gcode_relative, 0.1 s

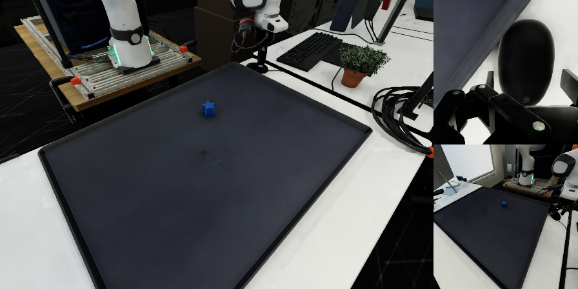R 374 395 17, 0 0 -100, -64 77 0, 76. Camera 912 -364 469, -50 48 -72, 67 74 3

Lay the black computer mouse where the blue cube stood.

G91 G1 X0.5 Y0.4 Z0.0 A0.2 B-0.2 C-0.1 S75.3
